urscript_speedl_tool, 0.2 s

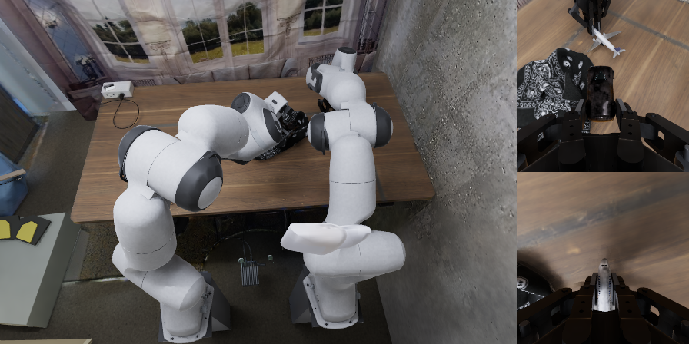R 307 1073 930, -4 99 -12, 97 1 -22, 14. L 93 922 739, 47 81 36, 62 -1 -79, 34. Camera 1129, -1 86 51, 100 1 0

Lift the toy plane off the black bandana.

speedl(in_tool([-0.020, 0.050, -0.049, 0.01, 0.03, 0.10]), a=5) # right
rq_move(255) # right
speedl(in_tool([0.064, 0.027, 0.089, 0.15, 0.00, -0.19]), a=5) # left
rq_move(255) # left
